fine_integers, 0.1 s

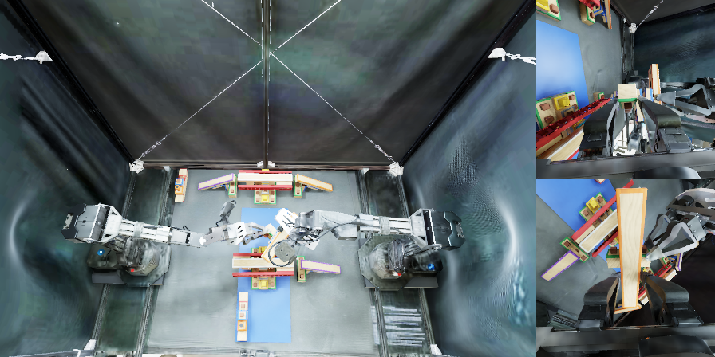R 43 -67 258, 9 37 -92, 56 75 36, 31. L 59 -1 214, 29 -86 -42, 0 -44 90, 31. Camera -248 -11 1233, 45 0 -89, 1 -100 1
4333,-6675,25799,-9190,-29144,-6083,3111,5912,-71,21423,20131,1902,2998,3128

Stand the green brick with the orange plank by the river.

3653,-6443,26388,-10045,-30497,-5795,0,5895,-74,21420,20132,1886,2998,0
